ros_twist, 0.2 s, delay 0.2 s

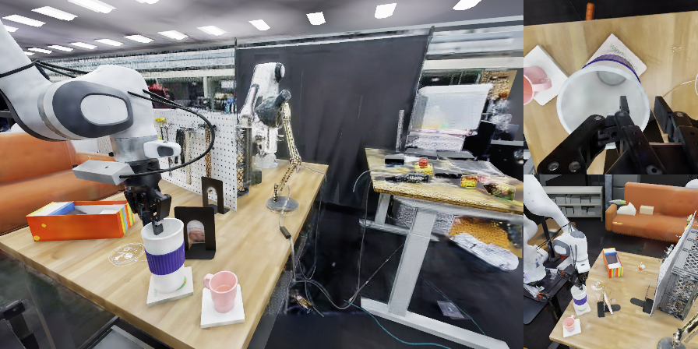R 417 -34 159, 0 -7 -100, -1 100 -7, 34. Camera 143 -470 444, 84 45 -31, 48 -88 3

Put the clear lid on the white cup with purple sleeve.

twist: {linear: {x: 0.001, y: 0.002, z: 0.040}, angular: {x: 0.00, y: 0.00, z: 0.00}}
gripper: {position: 0.034}
